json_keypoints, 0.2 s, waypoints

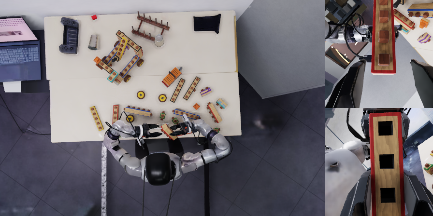R 166 -63 208, -13 97 22, 71 25 -65, 31. L 182 0 244, -6 -91 -42, 71 26 -66, 50. Camera 240 -24 1505, 5 -1 -100, -9 -100 0
{"right": {"points": [182.5, -178.8, 181.2, 148.2, -69.4, 224.8, 184.7, -56.6, 191.2]}, "left": {"points": [189.0, 108.6, 294.4, 206.4, 9.0, 220.8, 156.6, -9.1, 267.0]}}

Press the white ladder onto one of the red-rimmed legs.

{"right": {"points": [182.0, -183.5, 179.9, 159.6, -69.8, 212.7, 173.7, -64.9, 199.4]}, "left": {"points": [188.6, 132.2, 292.5, 204.5, 35.0, 215.2, 162.0, 12.4, 268.0]}}
